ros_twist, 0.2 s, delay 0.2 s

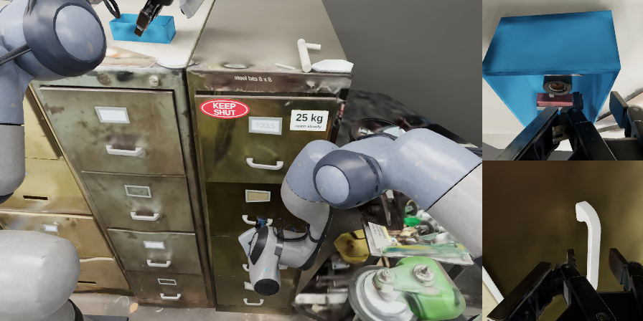R 515 4 871, 91 6 -41, -42 16 -90, 42. L 728 366 1497, 10 61 -79, -99 10 -5, 36. Camera -192 37 1828, 74 3 -67, 4 -100 0

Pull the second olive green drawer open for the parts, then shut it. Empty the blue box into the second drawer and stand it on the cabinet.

right_twist: {linear: {x: -0.006, y: -0.005, z: 0.004}, angular: {x: 0.00, y: 0.00, z: 0.00}}
right_gripper: {position: 0.002}
left_twist: {linear: {x: 0.000, y: 0.000, z: 0.000}, angular: {x: 0.00, y: 0.00, z: 0.00}}
left_gripper: {position: 0.000}
